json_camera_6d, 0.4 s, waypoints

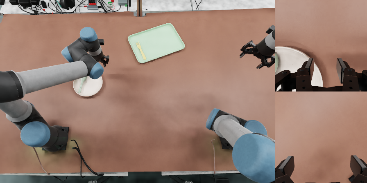R 558 -151 816, 1 33 94, 75 62 -22, 85. L -238 -174 1065, 1 37 93, 100 -5 1, 36. Camera 1029, -2 -37 -93
{"right": {"position": [0.558, -0.151, 0.816], "rotation": [0.657, -0.714, 0.244, 0.754, 0.618, -0.222], "gripper": 0.085}, "left": {"position": [-0.238, -0.174, 1.065], "rotation": [-0.049, -0.927, 0.373, 0.999, -0.050, 0.008], "gripper": 0.036}}

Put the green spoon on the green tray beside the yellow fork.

{"right": {"position": [0.558, -0.150, 0.816], "rotation": [0.656, -0.714, 0.244, 0.754, 0.618, -0.222], "gripper": 0.085}, "left": {"position": [-0.383, -0.080, 1.023], "rotation": [0.140, -0.920, 0.365, 0.990, 0.124, -0.068], "gripper": 0.044}}
